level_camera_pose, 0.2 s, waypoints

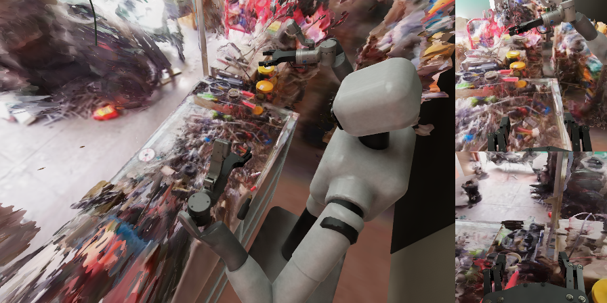R 150 615 944, -92 27 28, 30 1 95, 72. L 31 640 492, 41 12 91, 91 -4 -41, 72. Camera 865, 0 80 59, 100 0 0
R537654486408527528530501595072 L508660373541512591591496459072

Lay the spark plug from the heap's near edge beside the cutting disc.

L516660381552517583584502447072
